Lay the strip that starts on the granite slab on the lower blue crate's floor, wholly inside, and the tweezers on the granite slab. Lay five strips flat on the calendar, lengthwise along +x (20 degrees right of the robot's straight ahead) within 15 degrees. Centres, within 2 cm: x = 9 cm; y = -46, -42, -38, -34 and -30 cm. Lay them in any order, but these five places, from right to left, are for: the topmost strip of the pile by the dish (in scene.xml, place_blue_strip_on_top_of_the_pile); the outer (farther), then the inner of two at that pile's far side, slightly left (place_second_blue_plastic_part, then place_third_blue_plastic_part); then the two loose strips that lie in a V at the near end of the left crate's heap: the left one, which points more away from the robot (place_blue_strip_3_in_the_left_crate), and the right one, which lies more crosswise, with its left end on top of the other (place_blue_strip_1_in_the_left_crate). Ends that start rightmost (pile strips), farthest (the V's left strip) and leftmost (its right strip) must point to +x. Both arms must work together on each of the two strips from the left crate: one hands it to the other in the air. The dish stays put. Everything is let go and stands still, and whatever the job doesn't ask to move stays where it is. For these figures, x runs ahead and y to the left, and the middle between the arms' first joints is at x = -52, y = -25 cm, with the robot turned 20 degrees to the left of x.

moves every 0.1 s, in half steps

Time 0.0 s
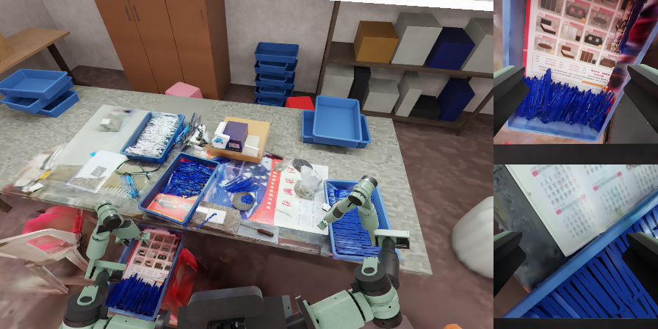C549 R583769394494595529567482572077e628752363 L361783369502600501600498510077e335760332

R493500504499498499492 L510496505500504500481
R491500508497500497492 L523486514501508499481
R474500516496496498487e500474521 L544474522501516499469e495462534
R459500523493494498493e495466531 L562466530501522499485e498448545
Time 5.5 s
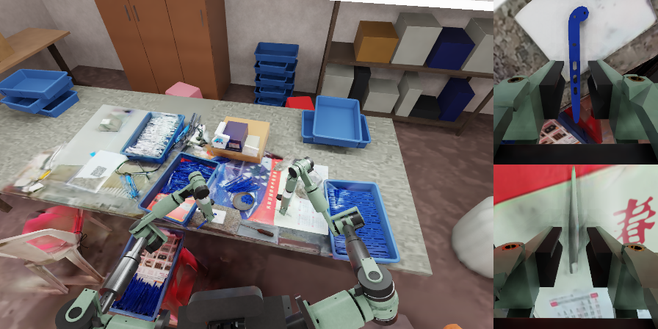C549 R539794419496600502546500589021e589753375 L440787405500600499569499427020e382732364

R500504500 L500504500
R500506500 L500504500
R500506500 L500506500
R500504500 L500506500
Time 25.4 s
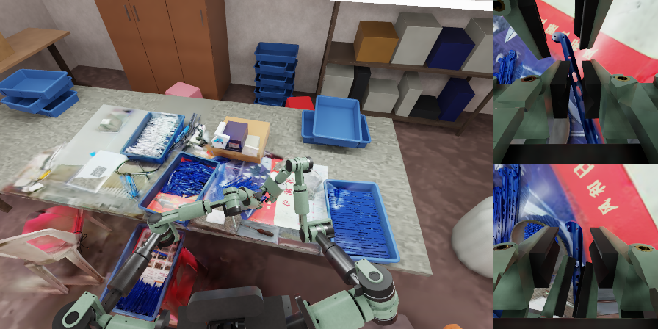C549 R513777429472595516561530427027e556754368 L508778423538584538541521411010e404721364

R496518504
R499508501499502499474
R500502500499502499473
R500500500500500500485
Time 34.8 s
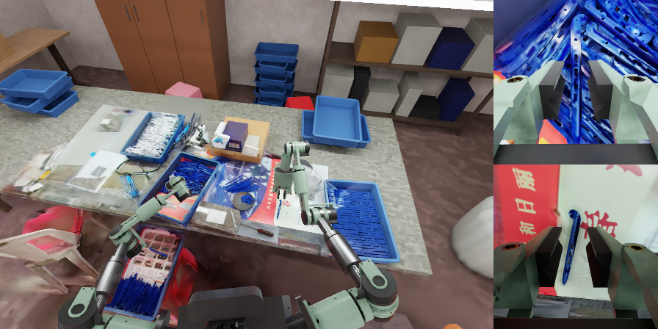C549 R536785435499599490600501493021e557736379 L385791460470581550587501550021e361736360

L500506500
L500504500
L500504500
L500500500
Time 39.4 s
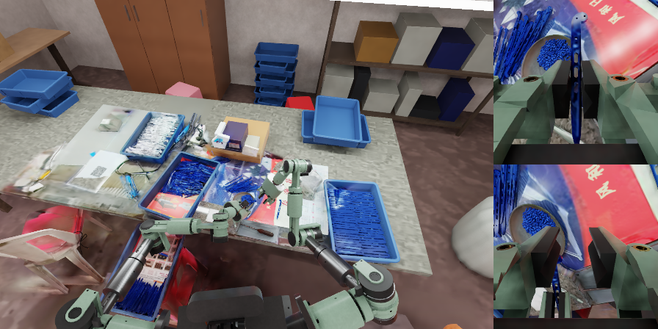C549 R510774425472595515563530428025e544752363 L492775414527577557565529430008e395731363

L570508507500508503492
Re518500511 L557508522
Re521502511 L545508532
L530504524
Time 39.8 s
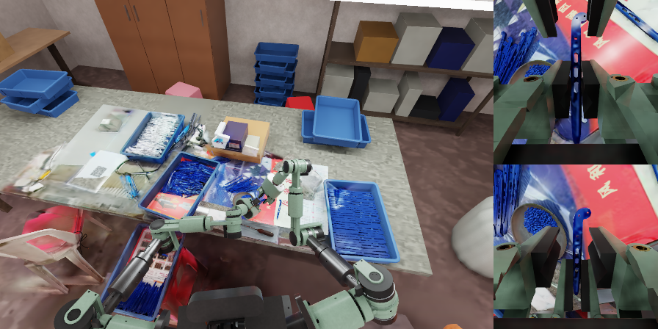C549 R510774425472595516563530428025e545752363 L503777418528578557563530428008e404729362

L519502512
L508502506
Le494488505
Le494488505
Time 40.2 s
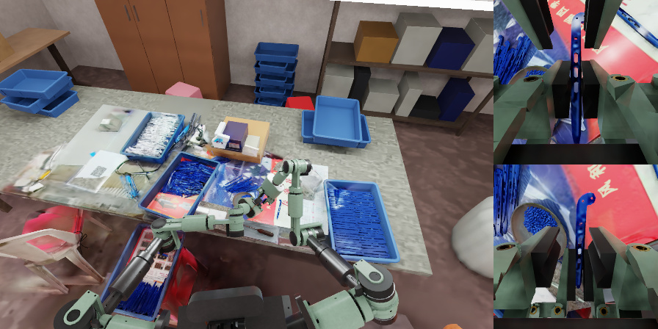C549 R509774425472595516563530428025e546752363 L505778420528578557563530428008e406727362

hold
hold
hold
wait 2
R500506500
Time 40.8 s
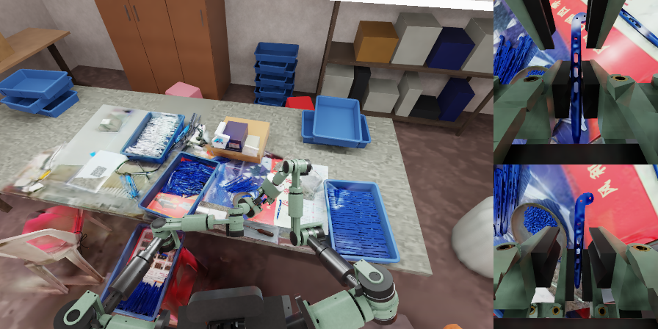C549 R509774425472595516563530428025e546752363 L505778420527578557563530428008e406726362

R501514501
R500522503499502501500
R499528501
R499524501e518514500
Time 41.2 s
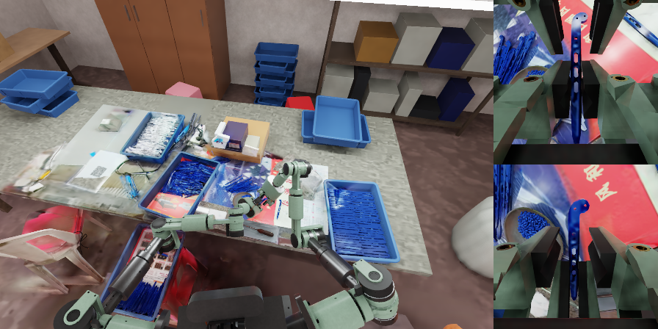C549 R509779425472595516562530428025e547755362 L505778420527578557563530428008e406726362

R497516503e521508505
R500508503499500499475
R500502500500500500475
R500498500500500500486
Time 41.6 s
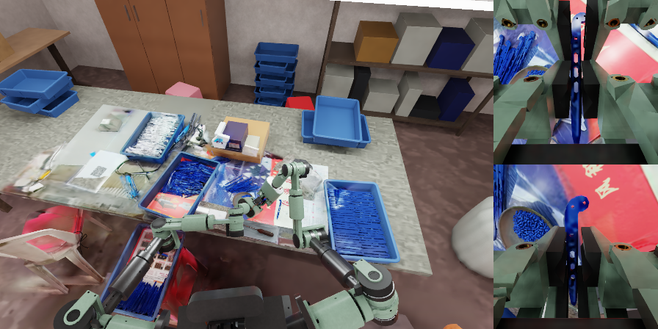C549 R509781425472595515562529427011e549756362 L505778420528578557563530428008e406726362

R500500500500498500490
R500500500500498500490
R500500500501500499490
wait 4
L500500500500502500514
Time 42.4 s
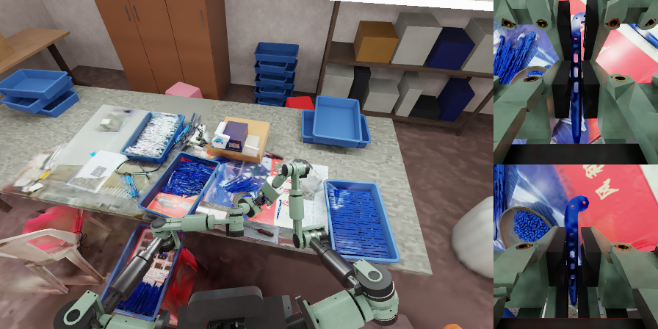C549 R509780425472595515562530427011e549756362 L505778420528578557563530428009e406726362

L500500500500502500512
L500500500500500500510
hold
hold
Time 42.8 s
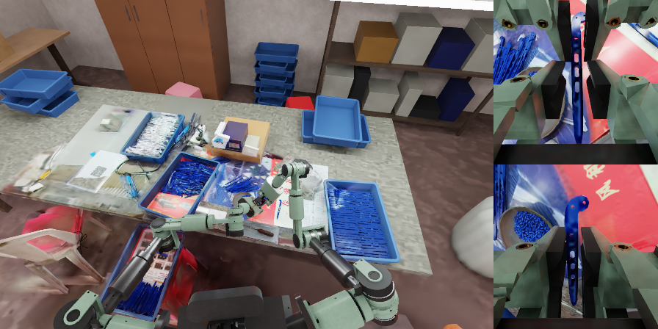C549 R509781425472595515562530428011e549756362 L505778421528578557562530428019e406726362

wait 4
L497494497
L496490493
L487486498499498499507
L478484506499498496507
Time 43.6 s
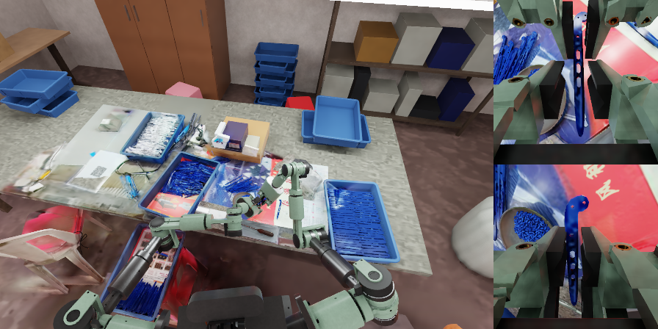C549 R509781425473595515562530428011e550756363 L503775420528577556563529428022e403726363

R513502502 L463486528496498493511e454486514
R524504503e529506509 L451492544495498491508e441486515
R547508504500498500490e546512512 L440496562493496490511
R568512507 L437502573492494488508
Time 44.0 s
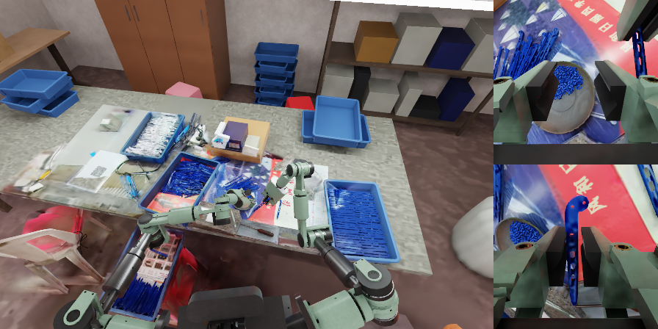C549 R514781426472595515563530428011e554758364 L495773428533578554565523428032e393724366

R576518507496490496490 L436504576492494488511
R579522507492480491490 L436504576492496488508
R569522508491470487490 L435506574492496488511
R556520506491462484490 L435508574491494487507
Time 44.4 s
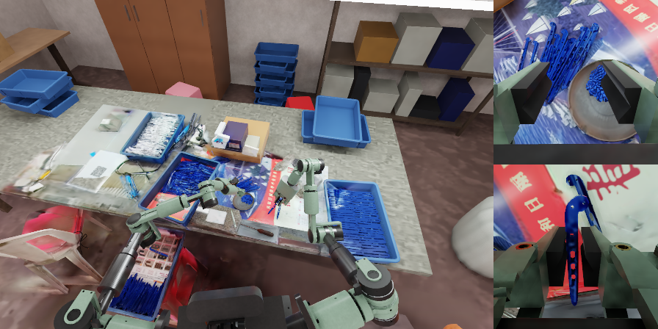C549 R532787427478597505578521441011e567756369 L479775446538578550569512429046e381724366

R552520504490458482490 L435514572492494488510
R549522504488456481490 L435518569493496490507
R544518504490462482490 L441520561493496490505
R538514506491466484490 L449518554495496491500
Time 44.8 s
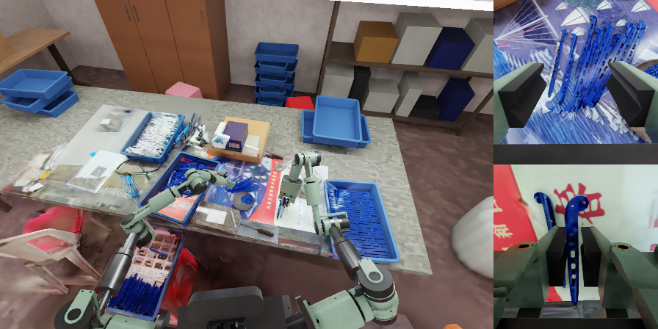C549 R541791428490599494593507464011e572751375 L467778459542577548572504431053e376725366

R525510504495476488490 L467514535496498496500
R515504502497488494490 L480510520496498496500e503508497
R508502500497494497490 L492502509e503510497
hold
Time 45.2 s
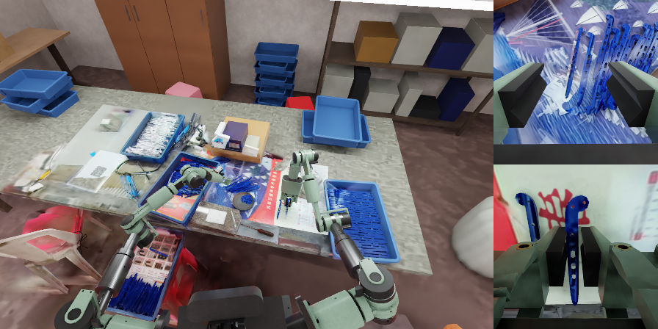C549 R545793428497599490597500476011e573748377 L462780465544577547573500431053e376726366

hold
hold
hold
R500504500 L501504504500500500485
R501510499501502501490 L504506507501498501485
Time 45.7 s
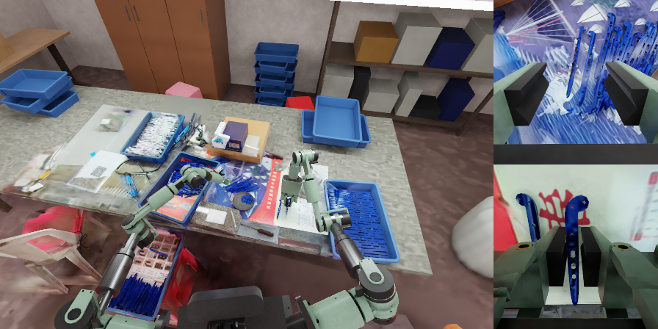C549 R545793428497599490597500476011e573748377 L461781466544577547573500432042e377726366

R501516499503504500490 L509512513501496501473
R501520499 L515518519500494500486
R500514497 L516520521500492500477
R499508499 L517518522500494500488
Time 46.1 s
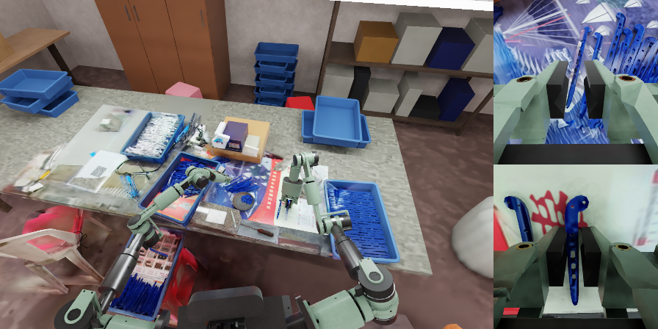C549 R545796428497600491597500475011e574750375 L463784469541577548576500435014e382726366

R500504500500502500514 L517520522500494500487
R500502500500502500512 L516522521500494500500
R500500500500500500510 L515526514
L512528511
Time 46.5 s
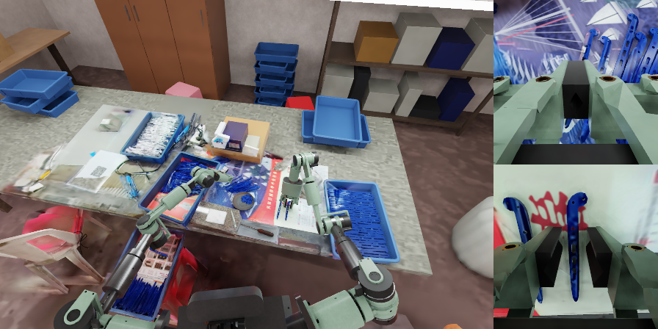C549 R545796428497600491597500474021e574751375 L466789473539577550578500438000e391726365

R500490500 L507520507
R500478500 L505512503
R500462500 L503506503
R500452500
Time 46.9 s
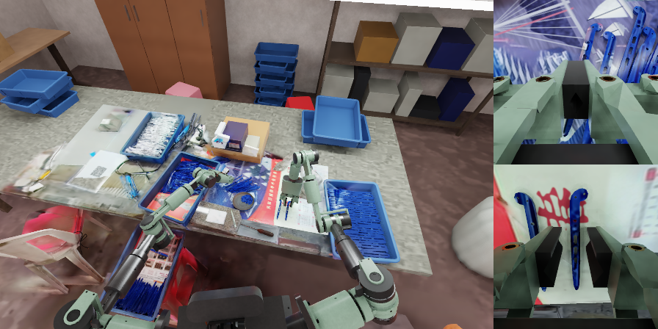C549 R545791428497600491597500475021e573748377 L467793474539577550578501437000e395726365

R499458501
R499470501
R500484500
R500496500
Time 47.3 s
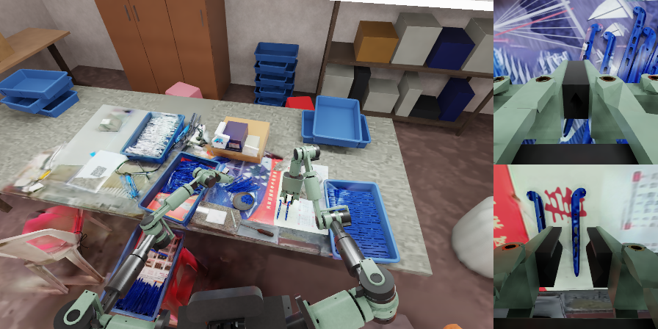C549 R545786428497600491597500475021e573745378 L467793474539577550578501437000e395726365

hold
hold
L501502499500498500500
L501504499
L500504500
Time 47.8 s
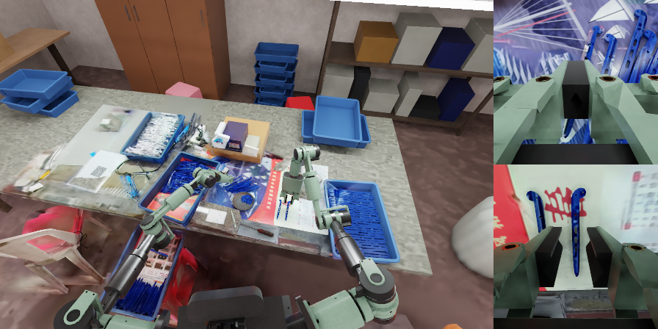C549 R545786428497600491597500475021e573745378 L467793475539577550579500438000e395726365

L501504499
L501506499
L501504499
L500504500
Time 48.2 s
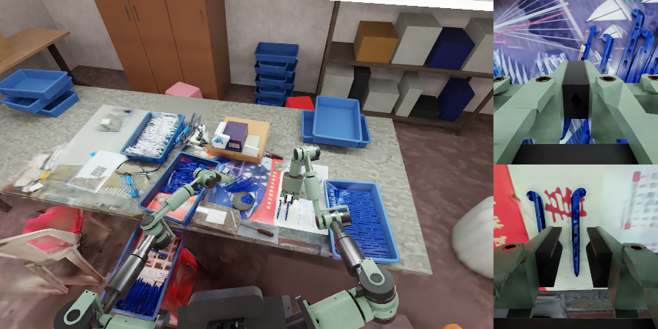C549 R545786428497600491597500475021e573745378 L468793474539577550578500438000e396726365

L500504500
L501504499
L501504499
L500504500
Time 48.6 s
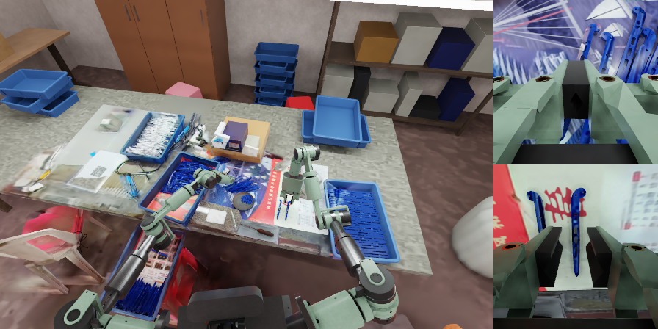C549 R545786428497600491597500475021e573745378 L468794474539577550578500438000e396727364

L500504500
L500506500
L500506500
L500504500
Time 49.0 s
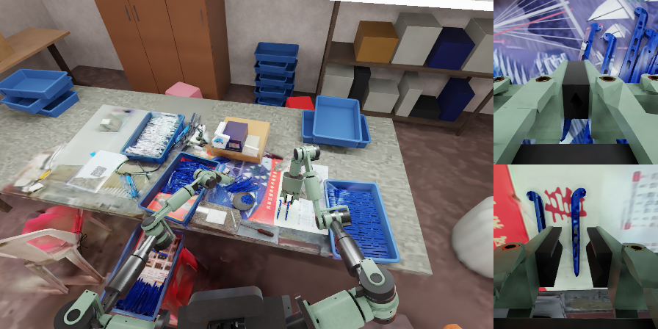C549 R545786428497600491597500475021e573745378 L468794475540576551578501438000e396727364

L500504500
L500500500
L500500500
hold
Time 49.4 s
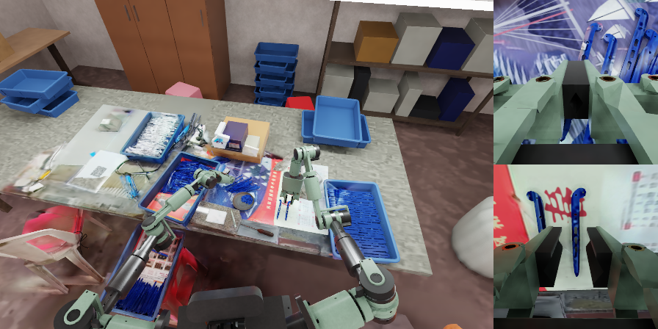C549 R545786428497600491597500475021e573745378 L468794475540576551578501438000e397727364

hold
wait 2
L500504500
L496504504
L493502507
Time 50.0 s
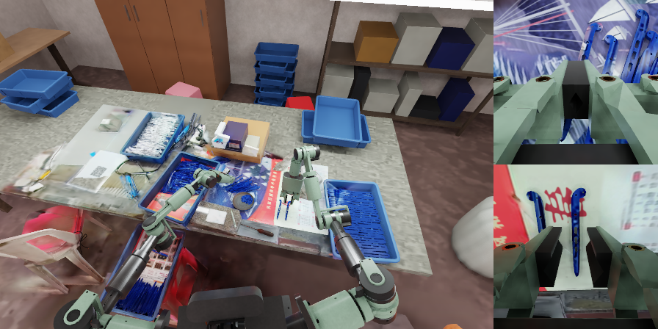C549 R545786428497600491597500475021e573745378 L468794476540576551578500438000e398726364

L492502509
L491502511
L492500509
L491502511
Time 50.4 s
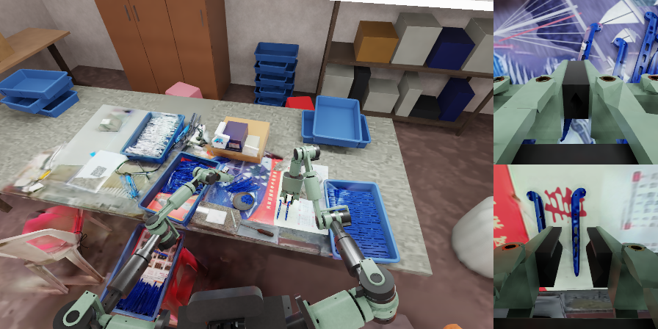C549 R545786428497600491597500475021e573745378 L467794478540576551578500438000e401724364

L494502505
hold
L499496499
L500490497
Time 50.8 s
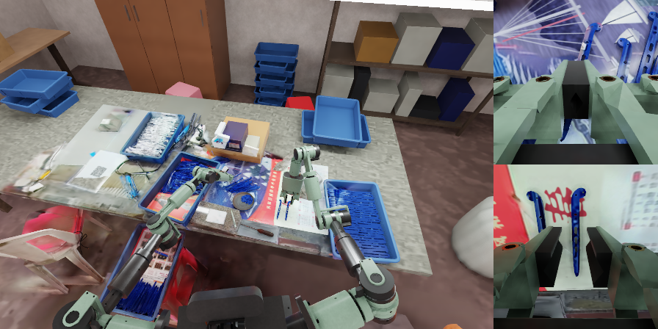C549 R545786428497600491597500475021e573745378 L466794479540576551578500438000e403723364

L502490496500500500523
L503490497500500500523
L506494497500500500521
L509494495499500499505
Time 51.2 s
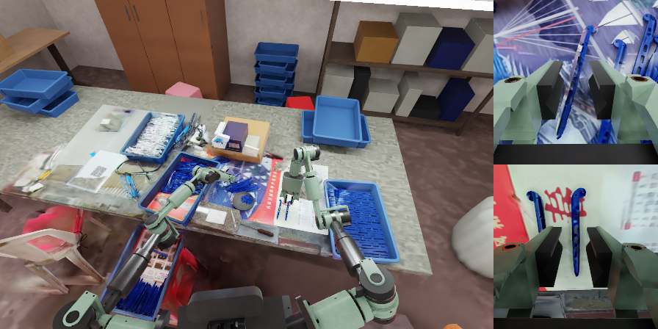C549 R545786428497600491597500475021e573745378 L466793478540577550578500438023e401723365

L503500497
L500506500
L501504499
hold
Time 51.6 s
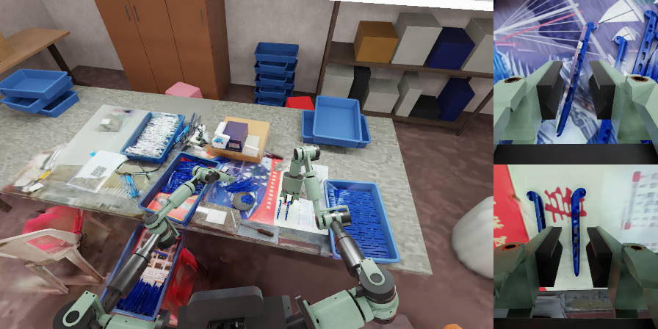C549 R545786428497600491597500475021e573745378 L466794478540577550578500438023e401723365

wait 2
L500502503
L498502504
hold
L500498503
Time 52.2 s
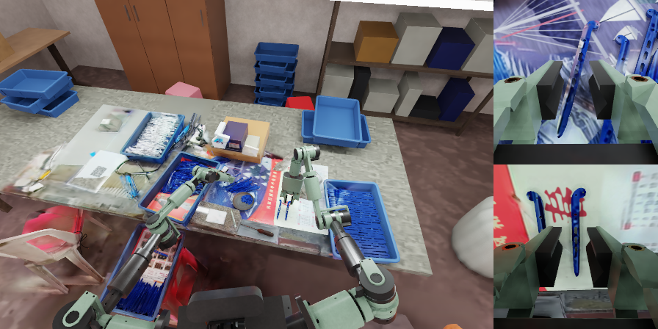C549 R545786428497600491597500475021e573745378 L466794478540577550578500438023e402723364

L498498504
hold
L501502501
L501504499
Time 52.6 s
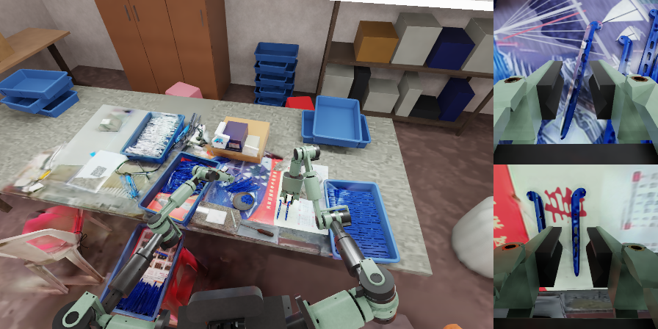C549 R545786428497600491597500475021e573745378 L466794478540577550578500438023e404722364

L501502499
L500504500
L500504500
L499504501
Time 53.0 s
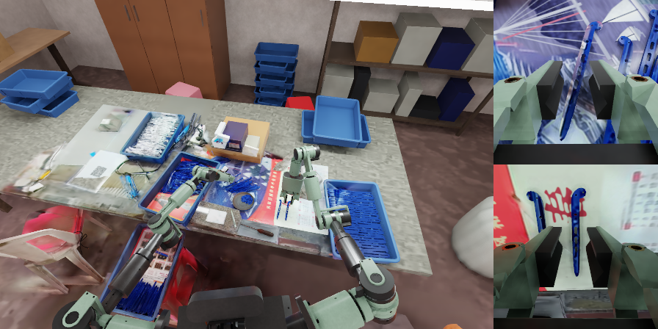C549 R545786428497600491597500475021e573745378 L466794479540577550578500438023e404722364

L500504500
L500504500
L500504500
L500504500
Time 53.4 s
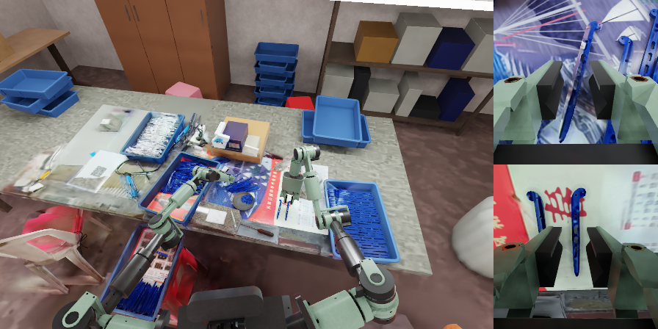C549 R545786428497600491597500475021e573745378 L466795479540577550578500438023e405722364

L500504500
L500500500
L500500500
hold
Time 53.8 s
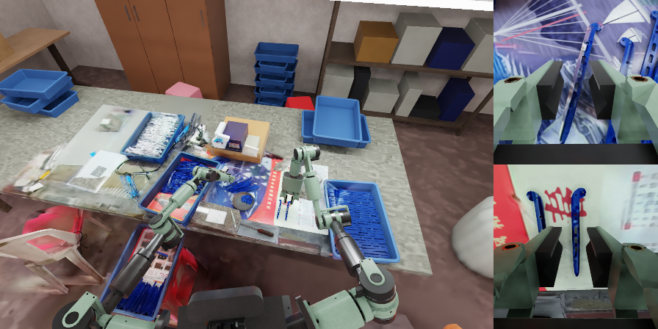C549 R545786428497600491597500475021e573745378 L466795479540577550578500438023e406722364

hold
hold
L500500500500500500477
L500500500500500500477
L500500500500500500488
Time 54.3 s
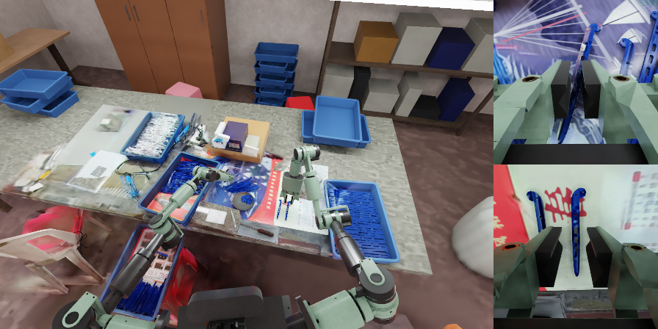C549 R545786428497600491597500475021e573745378 L466795479540576551578501438009e406722364

L500502500500500500491
L500500500500500500491
L500500500500500500491
L500494500
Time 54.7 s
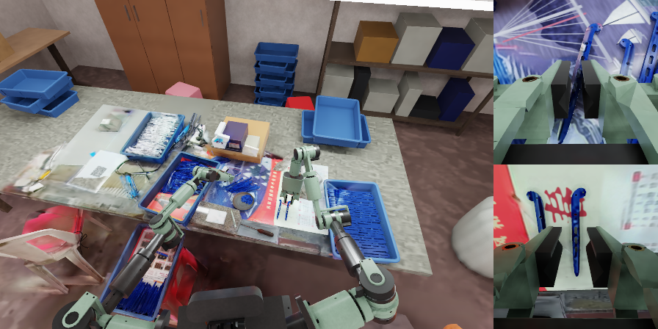C549 R545786428497600491597500475021e573745378 L466795479540576551578500438009e406722364

L500486500
L499482499
L499474501
L499476501
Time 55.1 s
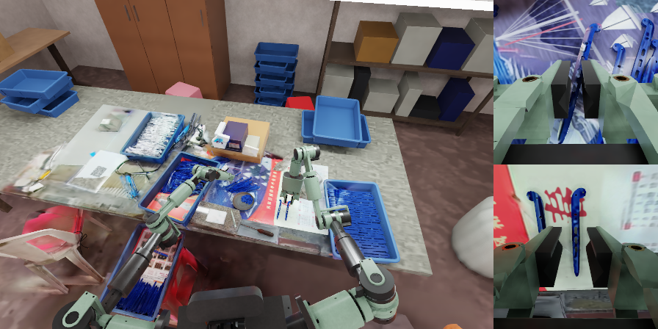C549 R545786428497600491597500475021e573745378 L467792478540577550578499438009e403722365

L499480501
L499490501
hold
hold
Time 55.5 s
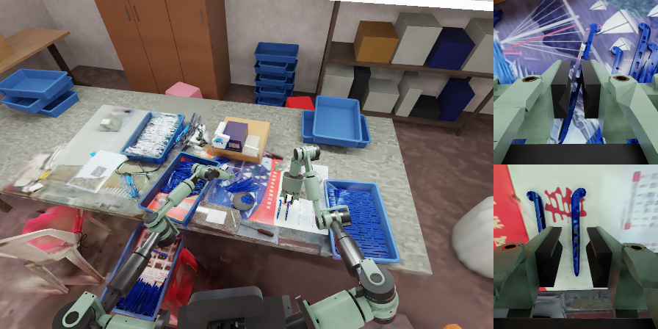C549 R545786428497600491597500475021e573745378 L466790478540577550578499438009e400722365

hold
R494498500501504501500 L508492491
R486496499501508504500 L515486481501500501491
R469492495503518506500 L522482459504502504491
R456488493505526509500 L530474438507502505491
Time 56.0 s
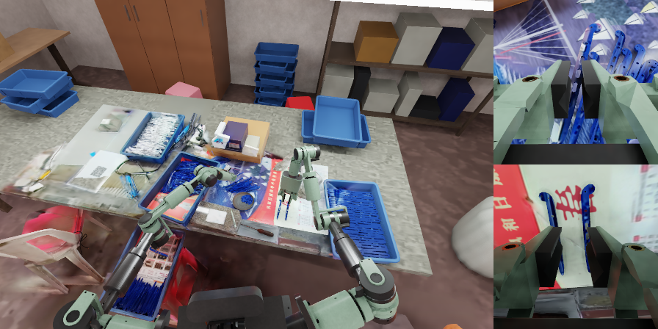C549 R542784428494600493594503466021e571746378 L471786474540576551579500438009e394723366

R445484493508528512505 L533476420509504508491
R438482491509534513505 L535478407511504509491
R435482491509534513505 L531482403511504509491
R435484491509534513500 L534482400514504509491
